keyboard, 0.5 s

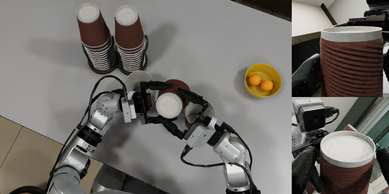R 61 676 219, -81 -8 58, 51 -58 63, 75. L 59 694 233, 91 -40 -11, 14 55 -82, 70. Camera 961, 0 94 33, 100 0 0

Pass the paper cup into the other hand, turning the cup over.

R> a1 x5 L> x3
